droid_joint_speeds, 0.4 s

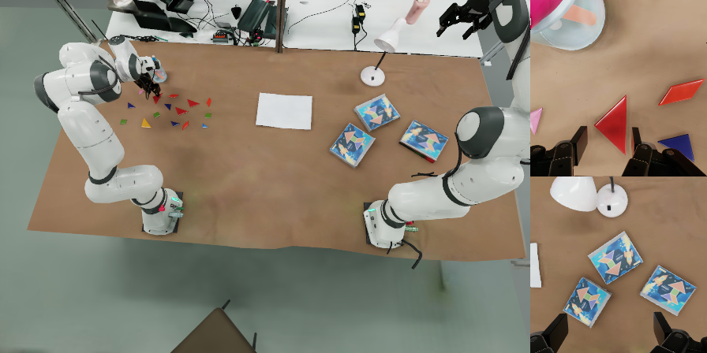R joints -4 2 -3 -80 2 82 -4, 547 -582 518, 0 5 -100, -3 -100 -5, 87. L joints 14 32 -1 -111 2 143 29, 603 688 39, 0 -1 -100, -28 -96 1, 51. Camera -209 18 1172, 31 2 -95, 6 -100 0

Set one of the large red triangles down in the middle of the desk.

[0.00, 0.00, 0.00, 0.00, 0.00, 0.00, 0.00, 0.00, 0.00, 0.10, 0.00, 0.03, 0.00, 0.07, 0.00, 0.42]
